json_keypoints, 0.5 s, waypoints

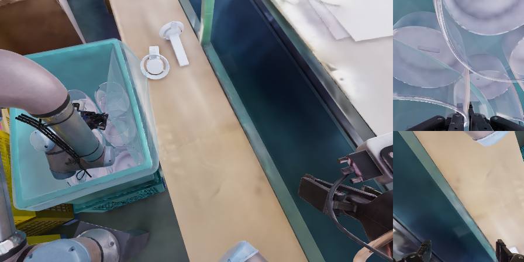R 256 -193 415, 48 -1 -88, -2 100 -2, 87. L 506 494 -125, 72 -15 -68, 28 96 9, 7. Camera 150 31 740, 41 3 -91, 22 -97 6
{"right": {"points": [198.4, -192.2, 520.6, 256.6, -246.9, 416.1, 254.5, -139.4, 414.0]}, "left": {"points": [419.8, 511.7, -44.0, 510.3, 506.9, -123.9, 502.7, 480.7, -126.3]}}

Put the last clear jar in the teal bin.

{"left": {"points": [419.3, 511.5, -52.1, 508.8, 503.3, -132.1, 503.3, 484.2, -133.9]}}
